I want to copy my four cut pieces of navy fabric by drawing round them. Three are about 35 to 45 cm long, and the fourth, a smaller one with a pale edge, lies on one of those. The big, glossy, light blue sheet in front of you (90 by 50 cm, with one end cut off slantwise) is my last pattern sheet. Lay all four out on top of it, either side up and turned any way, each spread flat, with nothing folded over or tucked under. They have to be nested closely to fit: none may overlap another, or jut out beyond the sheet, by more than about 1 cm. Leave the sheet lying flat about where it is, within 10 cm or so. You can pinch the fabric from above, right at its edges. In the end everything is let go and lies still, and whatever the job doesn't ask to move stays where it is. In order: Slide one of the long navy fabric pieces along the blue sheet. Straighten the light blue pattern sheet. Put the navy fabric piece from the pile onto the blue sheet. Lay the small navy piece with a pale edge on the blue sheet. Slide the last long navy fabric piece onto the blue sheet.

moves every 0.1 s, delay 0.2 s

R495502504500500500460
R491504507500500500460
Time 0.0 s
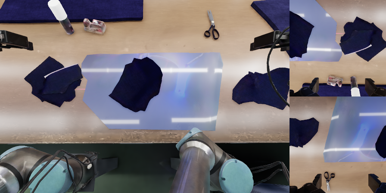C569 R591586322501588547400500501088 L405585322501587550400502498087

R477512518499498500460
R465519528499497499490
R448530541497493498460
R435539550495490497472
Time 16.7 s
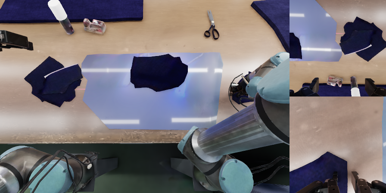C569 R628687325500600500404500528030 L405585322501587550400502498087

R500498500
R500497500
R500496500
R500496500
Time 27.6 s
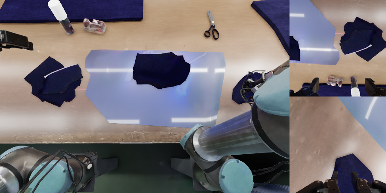C569 R637677318500600500455500589030 L405585322501587550400502498087

R508516492500514500500
R505513495500508500500
R502509497500504500500
R501506498
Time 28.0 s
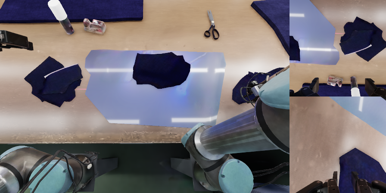C569 R640680315500600500475500597030 L405585322501587550400502498087

R500504499
R500503499
R500502499
R500502499
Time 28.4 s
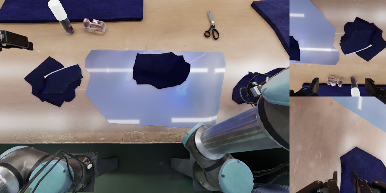C569 R640681315500600500477500597030 L405585322501587550400502498087

hold
hold
hold
hold
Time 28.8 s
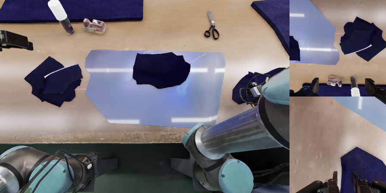C569 R640682314500600500477500597030 L405585322501587550400502498087

hold
R500500500
R500501500
R500502500
R500503500
R500504500
R500504500
R500505500
R500505500
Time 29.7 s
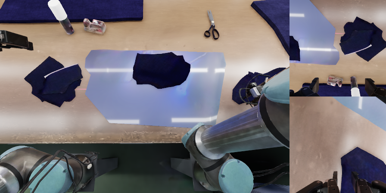C569 R640682314500600500477500597030 L405585322501587550400502498087

R500504500
R500504500
R500504500
R500504500
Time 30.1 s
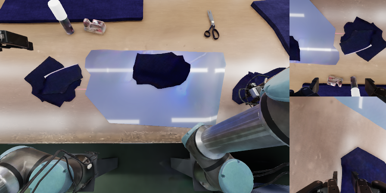C569 R640683314500600500477500597030 L405585322501587550400502498087

R500503500
R500503500
R500504500
R500504500
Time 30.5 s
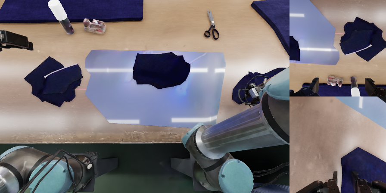C569 R640684314500600500477500597030 L405585322501587550400502498087

R500504500
R500504500
R500504500
R500504500
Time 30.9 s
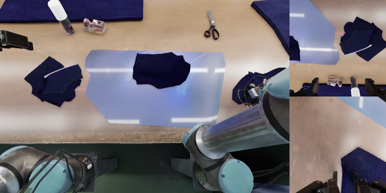C569 R640685314500600500477500597030 L405585322501587550400502498087

R500503500
R500503500
R500504500
R500504500
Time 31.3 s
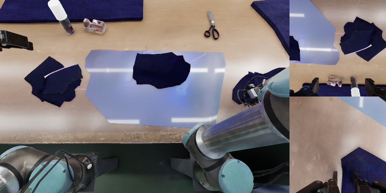C569 R640686314500600500477500597030 L405585322501587550400502498087

R500504500
R500504500
R500504500
R500500500
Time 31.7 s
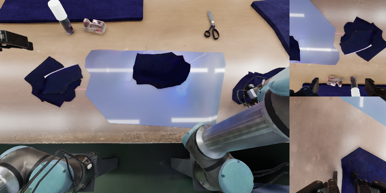C569 R640687314500600500477500597030 L405585322501587550400502498087

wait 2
R500498500
R500497500
R500496500
R501496500
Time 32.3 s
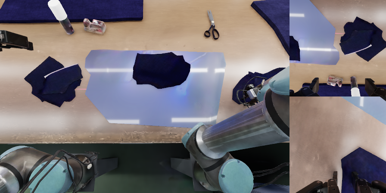C569 R640687314500600500477500597030 L405585322501587550400502498087

R501496501500500500470
R501495501500500500470
R501496501500500500470
R501496501
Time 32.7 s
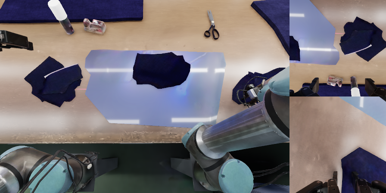C569 R640687314500600500477500597030 L405585322501587550400502498087

R501497501500500499484
R501498501500500499491
R501498501500500499492
R501498501501500499491
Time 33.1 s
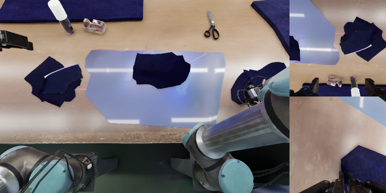C569 R640686314500600500477500597009 L405585322501587550400502498087

hold
hold
hold
hold
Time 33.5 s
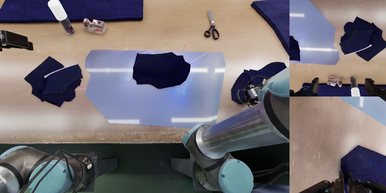C569 R641686314501600500477500597009 L405585322501587550400502498087

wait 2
R500496499
R500491499
R498478499
R497466499
R491448498
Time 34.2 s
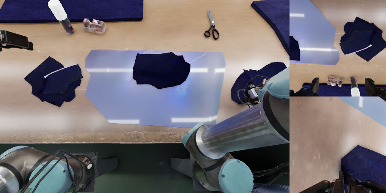C569 R640684314501600501477500597009 L405585322501587550400502498087

R485435496
R472427492
R461423488
R446434482
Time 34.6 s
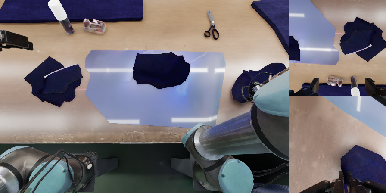C569 R638672313501600501477500597009 L405585322501587550400502498087

R433446477
R423464471500499500491
R415479467
R412490464499498501491
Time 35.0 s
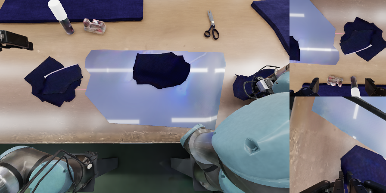C569 R625656309501600501477499597009 L405585322501587550400502498087

R410496463
R409499462499498501492
R409500462500497501491
R408502463
